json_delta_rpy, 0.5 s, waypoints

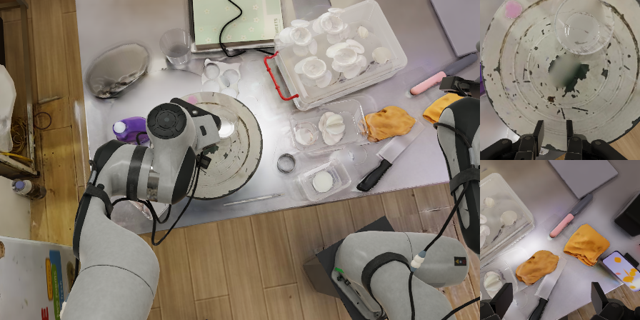R 234 -624 351, 24 -24 -94, -71 -71 0, 89. L 438 -11 199, 5 -1 -100, -80 -60 -3, 30. Camera 143 -4 1302, 20 -11 -97, -47 -88 0

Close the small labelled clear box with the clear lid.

{"right": {"position": {"x": 0.0, "y": 0.0, "z": -0.1}, "grip": 1.00}, "left": {"position": {"x": 58.4, "y": 161.2, "z": -13.7}, "rotation": {"roll": -0.5, "pitch": 2.1, "yaw": -7.9}}}
